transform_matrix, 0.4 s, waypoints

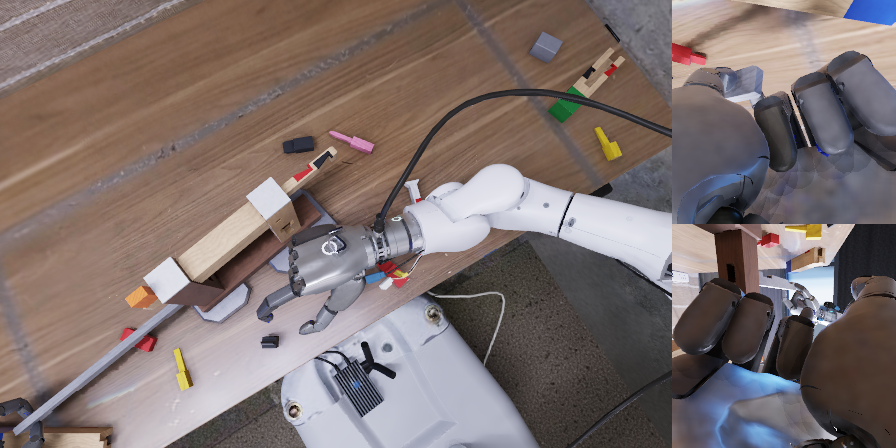R 418 65 134, -30 79 -53, -74 -54 -40, 44, tips -25 -137 238, -22 -186 238, -4 -138 138, 19 -142 130, 32 -145 124. L 501 452 94, 12 -51 -85, 98 20 2, 10, tips -43 156 224, -42 172 225, -18 138 131, 4 142 127, 22 145 123. Camera 386 2 768, 18 -11 -98, -54 -84 0
right matrix: 0.605 -0.739 -0.298 0.418 -0.274 -0.544 0.793 0.065 -0.748 -0.398 -0.532 0.134; gripper: 0.044; thumb: -0.025 -0.137 0.238; index: -0.022 -0.186 0.238; middle: -0.004 -0.138 0.138; ring: 0.019 -0.142 0.130; little: 0.032 -0.145 0.124
left matrix: -0.157 0.980 0.120 0.501 0.839 0.196 -0.507 0.452 -0.521 0.021 -0.853 0.094; gripper: 0.010; thumb: -0.043 0.156 0.224; index: -0.042 0.172 0.225; middle: -0.018 0.138 0.131; ring: 0.004 0.142 0.127; little: 0.022 0.145 0.123

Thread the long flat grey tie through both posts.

right matrix: 0.604 -0.739 -0.298 0.418 -0.275 -0.544 0.793 0.064 -0.748 -0.397 -0.532 0.134; gripper: 0.046; index: -0.022 -0.186 0.237
left matrix: -0.156 0.980 0.122 0.501 0.838 0.197 -0.508 0.447 -0.522 0.023 -0.852 0.094; gripper: 0.000
